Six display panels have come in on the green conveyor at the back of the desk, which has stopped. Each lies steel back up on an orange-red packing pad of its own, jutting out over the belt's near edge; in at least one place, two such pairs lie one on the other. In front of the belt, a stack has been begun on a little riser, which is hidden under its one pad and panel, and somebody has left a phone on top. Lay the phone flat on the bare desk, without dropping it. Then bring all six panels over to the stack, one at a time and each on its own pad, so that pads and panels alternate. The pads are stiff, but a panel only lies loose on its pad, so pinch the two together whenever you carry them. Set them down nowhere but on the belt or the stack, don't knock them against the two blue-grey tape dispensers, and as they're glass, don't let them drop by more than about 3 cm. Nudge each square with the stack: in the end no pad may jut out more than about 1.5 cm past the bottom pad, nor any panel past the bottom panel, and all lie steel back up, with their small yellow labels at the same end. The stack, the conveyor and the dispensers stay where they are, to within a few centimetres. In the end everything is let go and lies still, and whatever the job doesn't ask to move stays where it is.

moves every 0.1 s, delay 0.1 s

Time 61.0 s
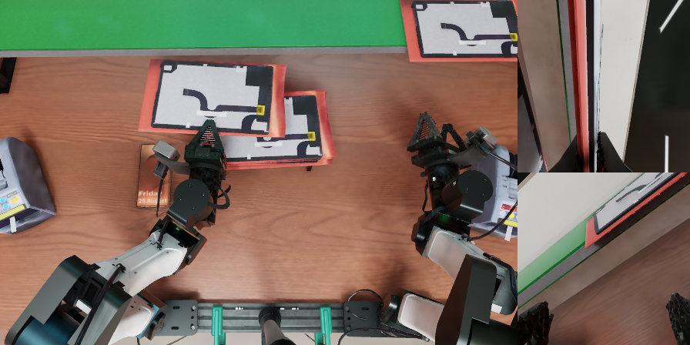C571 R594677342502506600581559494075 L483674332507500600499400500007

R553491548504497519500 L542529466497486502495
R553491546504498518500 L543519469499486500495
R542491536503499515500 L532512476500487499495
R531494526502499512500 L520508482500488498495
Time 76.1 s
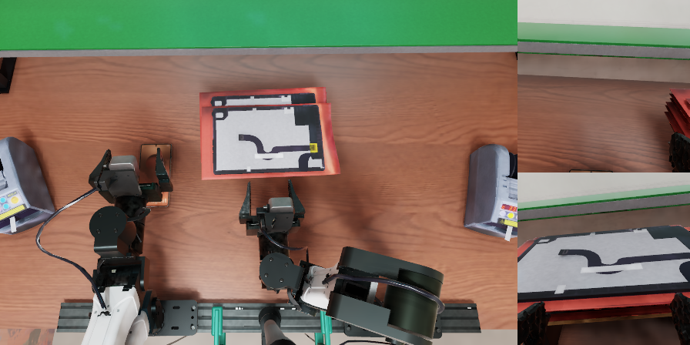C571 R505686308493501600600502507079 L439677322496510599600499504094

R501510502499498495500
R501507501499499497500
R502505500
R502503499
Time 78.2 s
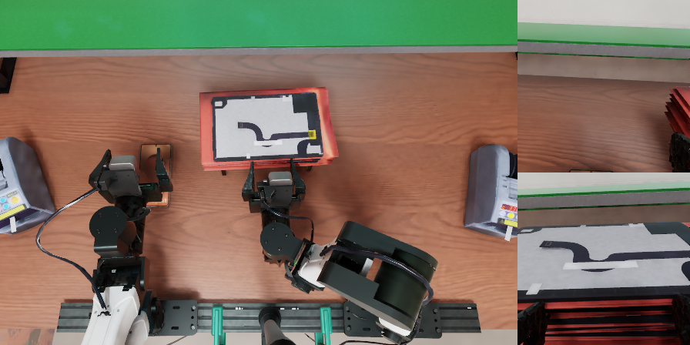C571 R507689320494504600600498506079 L439677322496510599600499504094

R492499504
R492499504
R492499504
R493500502
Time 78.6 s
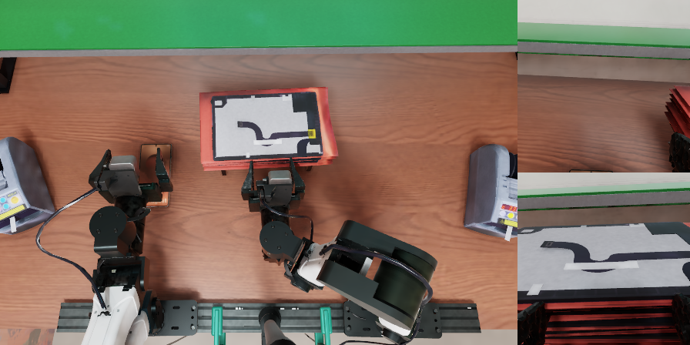C571 R506689321494503600600498506079 L439677322496510599600499504094

R495500501
R496500500
R497499500
hold
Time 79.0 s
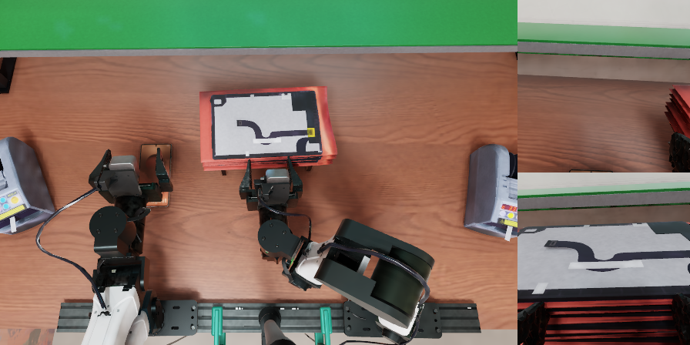C571 R505690322493503600600498508079 L439677322496510599600499504094

hold
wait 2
R502494491
R503489482
R518475476498502500510
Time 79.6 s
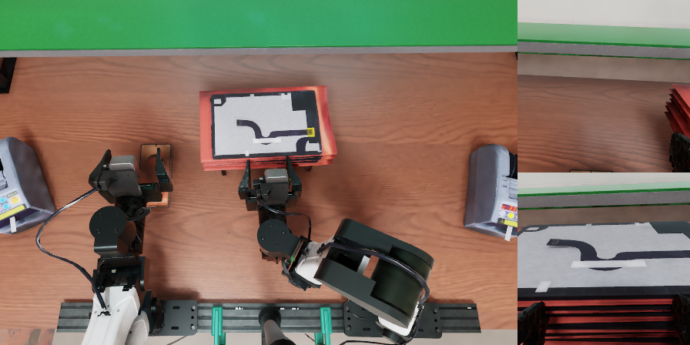C571 R504690321491504600600496509079 L439677322496510599600499504094

R534462473497503501510
R542457480498506506511
R539463486499507509507
R527482491499506507500
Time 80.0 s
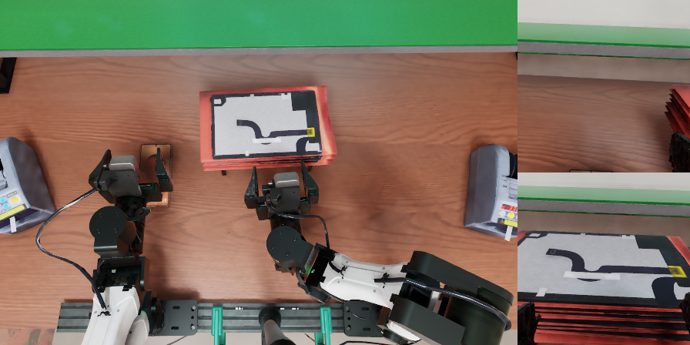C571 R511678314490510599599493510094 L439677322496510599600499504094

R518493494500506506500
R514501495501505504500
R513502496501505502500
R513502496500505502500
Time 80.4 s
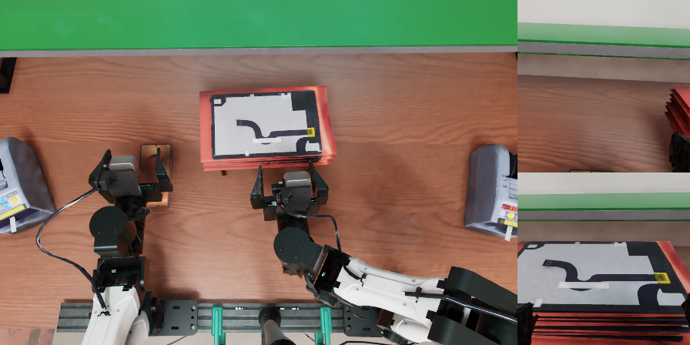C571 R513676314490510599599496510095 L439677322496510599600499504094

R512502496500505501500
R510501497501504502500
R508499498501503502500
R504499499
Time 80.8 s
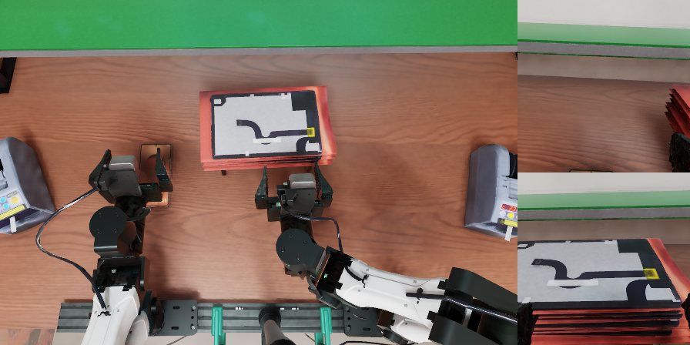C571 R516677313495510599600496506095 L439677322496510599600499504094

R501498499
hold
hold
hold
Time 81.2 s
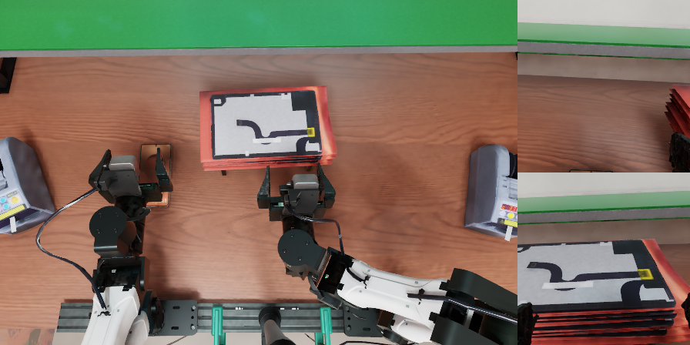C571 R516676313496509600600498505095 L439677322496510599600499504094

hold
hold
hold
hold
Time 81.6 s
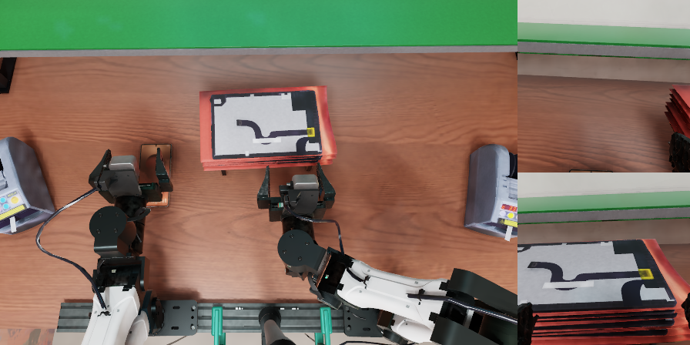C571 R516676313495509599600498505095 L439677322496510599600499504094

hold
hold
hold
hold
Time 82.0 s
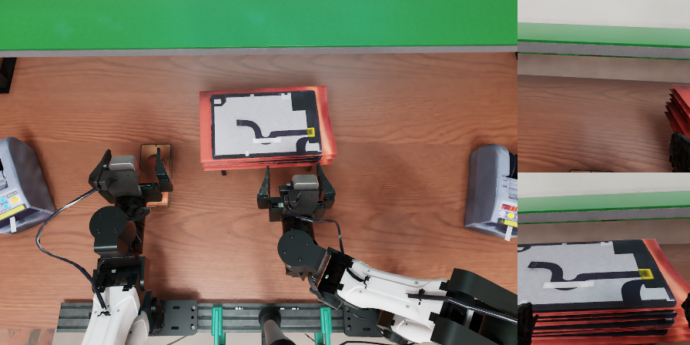C571 R516676313495509599600498505095 L439677322496510599600499504094

hold
hold
hold
hold
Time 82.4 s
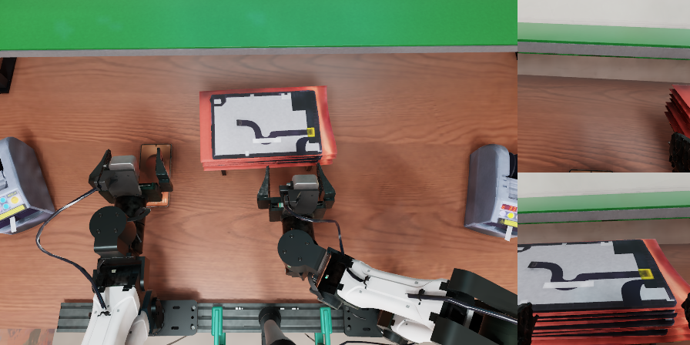C571 R516676313495509599600498505095 L439677322496510599600499504094

done
